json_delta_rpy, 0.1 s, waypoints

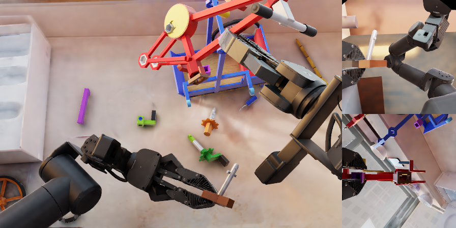R 456 -56 399, 76 57 -32, -19 66 73, 18. L 235 -28 231, -39 -89 24, -92 39 -6, 14. Camera 159 0 909, 32 6 -94, 2 -100 -6

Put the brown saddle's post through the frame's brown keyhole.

{"right": {"position": {"x": -28.3, "y": -33.7, "z": -16.8}, "rotation": {"roll": 10.3, "pitch": 1.9, "yaw": -6.8}, "grip": 0.00}, "left": {"position": {"x": -1.5, "y": -3.7, "z": 42.3}, "rotation": {"roll": -12.5, "pitch": 12.9, "yaw": 4.2}, "grip": 0.00}}
